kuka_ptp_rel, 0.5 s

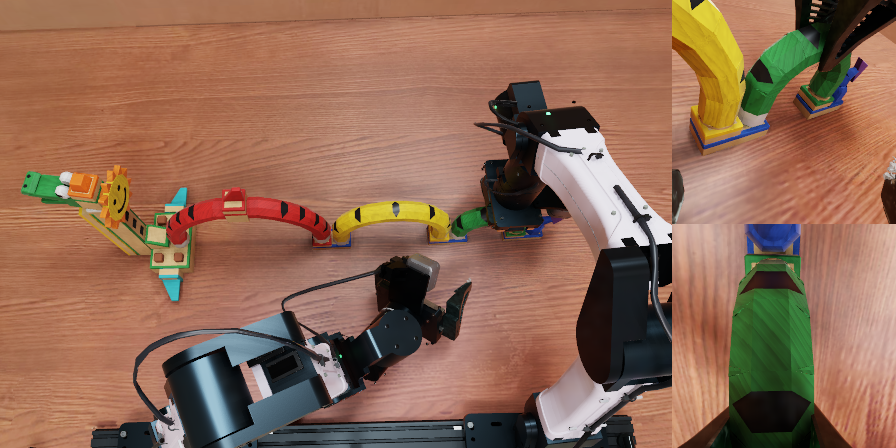R joints 5 105 76 -63 -2 92, 321 -217 91, -3 2 -100, -100 -5 3, 28. L joints -67 112 32 61 -23 -30, 232 -124 78, 70 -64 -31, -54 -76 35, 91. Camera 19 24 908, 34 1 -94, -2 -100 -1

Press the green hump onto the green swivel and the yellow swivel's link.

R: PTP_REL {A1 0.06, A2 3.05, A3 -0.53, A4 -0.46, A5 0.58, A6 0.08}
R: GRIP(0.0)
L: GRIP(91.6)
